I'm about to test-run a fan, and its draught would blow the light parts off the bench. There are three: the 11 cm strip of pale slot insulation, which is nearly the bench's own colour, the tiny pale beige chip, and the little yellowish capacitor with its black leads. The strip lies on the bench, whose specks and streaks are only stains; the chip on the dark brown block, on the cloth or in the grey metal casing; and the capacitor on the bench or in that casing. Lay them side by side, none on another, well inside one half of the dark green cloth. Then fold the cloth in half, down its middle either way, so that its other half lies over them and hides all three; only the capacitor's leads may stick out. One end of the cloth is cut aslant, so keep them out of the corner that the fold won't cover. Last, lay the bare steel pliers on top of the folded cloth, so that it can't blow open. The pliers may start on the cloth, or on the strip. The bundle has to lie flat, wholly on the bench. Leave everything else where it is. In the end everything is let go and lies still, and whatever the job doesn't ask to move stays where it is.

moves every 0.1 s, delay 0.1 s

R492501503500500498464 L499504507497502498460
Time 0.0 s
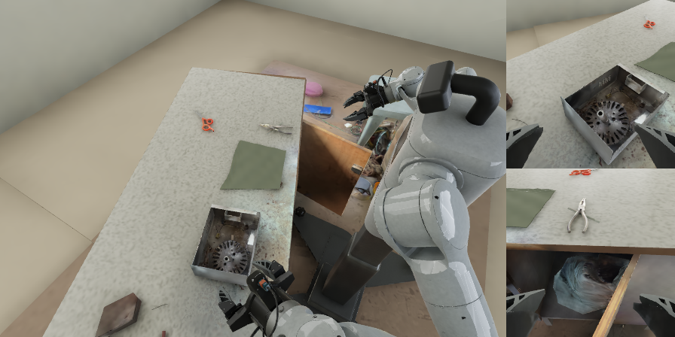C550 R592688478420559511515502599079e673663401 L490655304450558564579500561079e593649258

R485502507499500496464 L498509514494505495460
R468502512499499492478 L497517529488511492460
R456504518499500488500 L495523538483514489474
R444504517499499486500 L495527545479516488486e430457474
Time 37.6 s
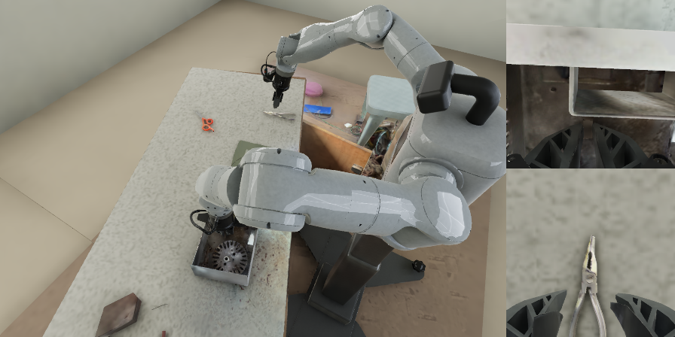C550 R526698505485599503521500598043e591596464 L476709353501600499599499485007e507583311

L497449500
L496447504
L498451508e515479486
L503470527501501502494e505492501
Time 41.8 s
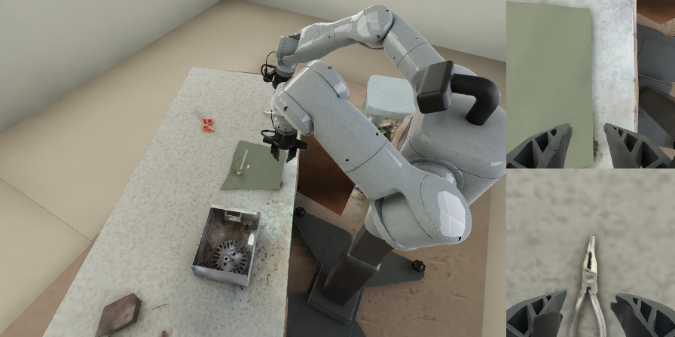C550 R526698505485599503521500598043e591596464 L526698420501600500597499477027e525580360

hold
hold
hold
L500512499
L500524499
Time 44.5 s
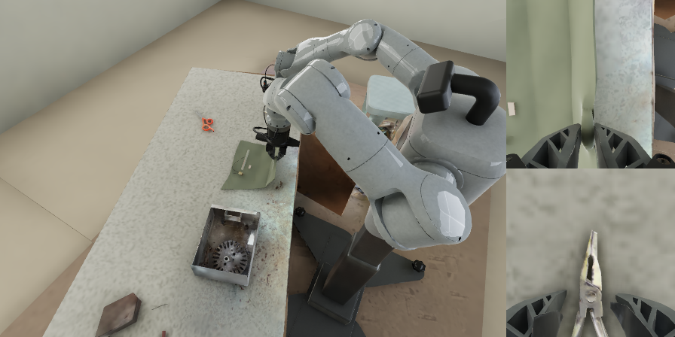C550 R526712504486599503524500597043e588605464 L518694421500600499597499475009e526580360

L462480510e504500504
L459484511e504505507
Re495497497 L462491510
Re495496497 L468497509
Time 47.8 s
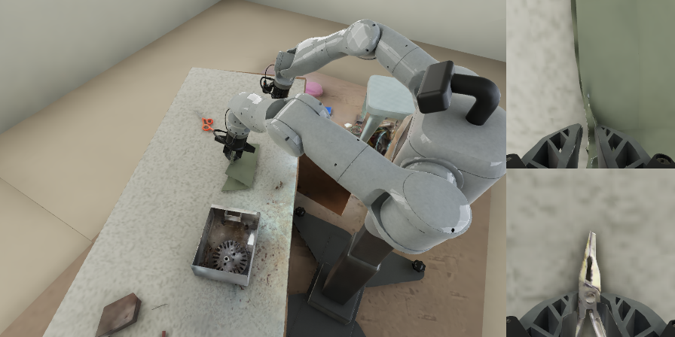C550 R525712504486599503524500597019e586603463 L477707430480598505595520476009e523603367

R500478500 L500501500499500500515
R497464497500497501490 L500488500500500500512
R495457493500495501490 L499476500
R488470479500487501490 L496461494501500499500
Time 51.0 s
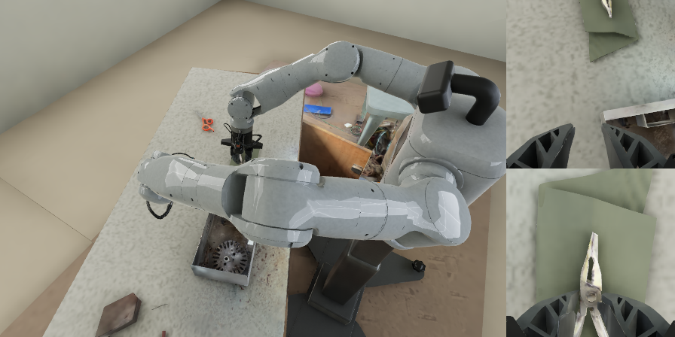C550 R489707427498599485401500516026e559605433 L459680371515590540594500465023e507583306

hold
R500490501
R500480500
R501461506
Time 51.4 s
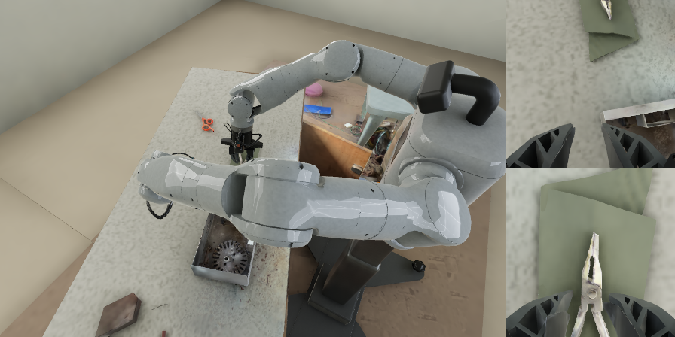C550 R489705427498599485401500515032e560603434 L459680371515590540594500465023e507583306

R503450511
R507451529500500501537
R513460542500500500537e522481527
R514474539500501500524e519491525
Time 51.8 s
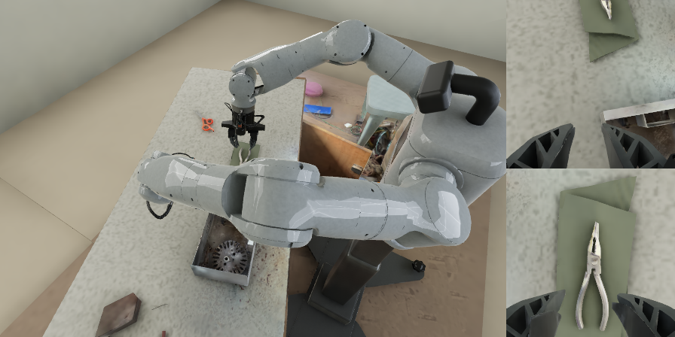C550 R491688435498599486401501515054e564593438 L459680371515590540594500465023e507583306

R508483523498501501505
R505492510
R501497504
hold
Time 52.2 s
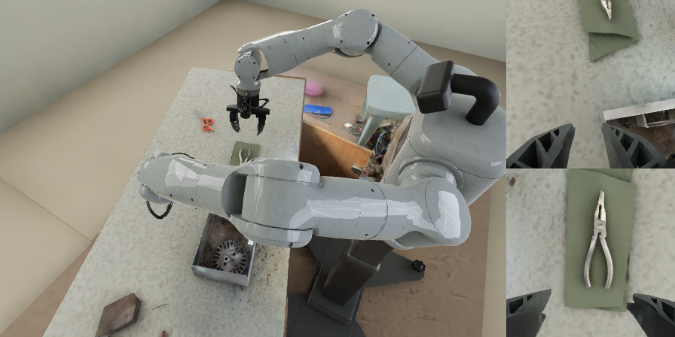C550 R494682444498599485401500515069e569591444 L459680371515590540594500465023e507583306

hold
hold
hold
hold
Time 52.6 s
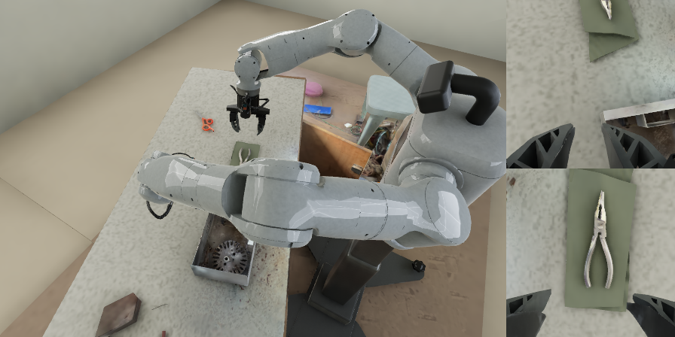C550 R494682444498599485401500515069e569591444 L459680371515590540594500465023e507583306

hold
hold
hold
hold
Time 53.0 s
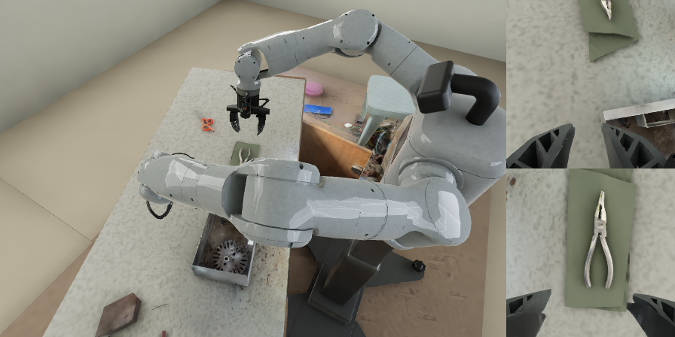C550 R494682444498599485401500515069e569591444 L459680371515590540594500465023e507583306

hold
hold
hold
hold
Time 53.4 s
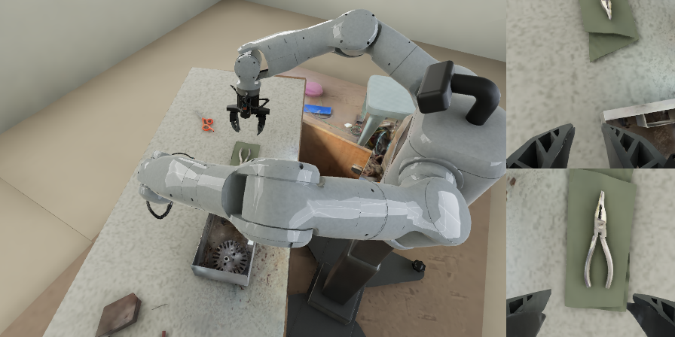C550 R494682444498599485401500515069e569591444 L459680371515590540594500465023e507583306

done
